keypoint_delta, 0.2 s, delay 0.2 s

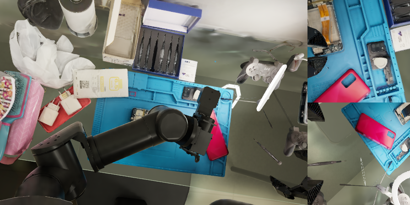R 537 880 -104, -28 91 32, 75 0 66, 105. L 232 946 13, 4 99 10, 92 0 -38, 17. Camera 1001, 15 98 10, 99 -15 0

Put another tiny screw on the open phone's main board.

R500500500500500500500500500 L539534487509498507504498516
